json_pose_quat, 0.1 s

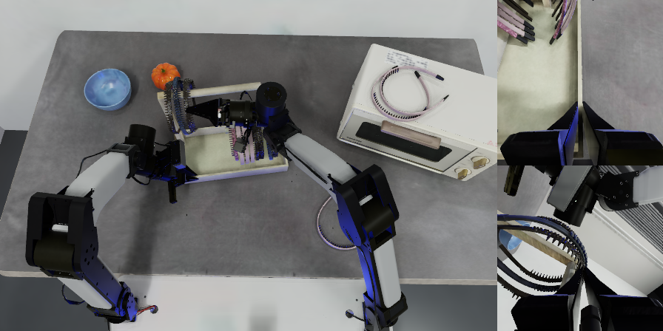R 417 137 242, 5 100 3, -58 1 81, 2. L 332 157 34, 8 -64 -77, -99 -14 1, 5. Camera 4 0 929, 38 1 -93, 1 -100 -1
{"right": {"position": [0.417, 0.137, 0.242], "rotation": [0.235, -0.198, 0.669, 0.676], "gripper": 0.002}, "left": {"position": [0.332, 0.157, 0.034], "rotation": [0.227, 0.710, -0.615, 0.256], "gripper": 0.005}}

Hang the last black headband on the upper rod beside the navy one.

{"right": {"position": [0.416, 0.138, 0.239], "rotation": [0.234, -0.204, 0.666, 0.678], "gripper": 0.000}, "left": {"rotation": [0.227, 0.710, -0.615, 0.255], "gripper": 0.000}}
